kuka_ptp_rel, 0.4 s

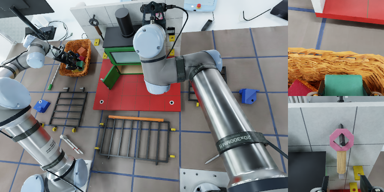R joints 102 -82 99 -158 -100 7, 669 -140 394, 77 -1 -64, 0 -100 1, 46. L joints -66 -129 -79 -69 62 109, 723 425 77, 9 -46 -88, -99 -16 -1, 50. Camera 160 -198 895, 37 18 -91, 7 -98 -16

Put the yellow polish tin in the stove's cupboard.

R: GRIP(45.8)
L: PTP_REL {A1 0.26, A2 1.22, A3 1.11, A4 -2.52, A5 0.04, A6 0.29}
L: GRIP(65.1)
